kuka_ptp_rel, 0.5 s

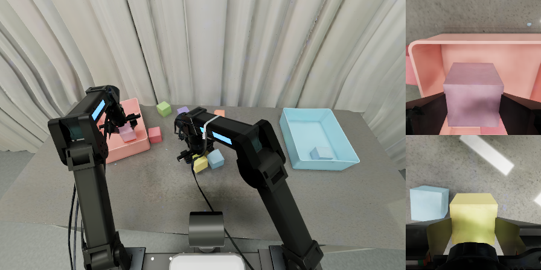R joints 38 137 109 -63 0 7, 357 32 117, -1 1 -100, -52 86 1, 53. L joints 13 144 125 -62 -1 -9, 505 369 137, 14 7 -99, -38 93 1, 53. Camera -1 2 759, 60 1 -80, -1 -100 -2

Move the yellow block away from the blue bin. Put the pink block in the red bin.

R: PTP_REL {A1 1.91, A2 8.36, A3 2.50, A4 5.44, A5 -0.16, A6 2.49}
R: GRIP(19.4)
L: PTP_REL {A1 -0.12, A2 7.45, A3 0.39, A4 4.34, A5 0.04, A6 -0.08}
L: GRIP(18.0)
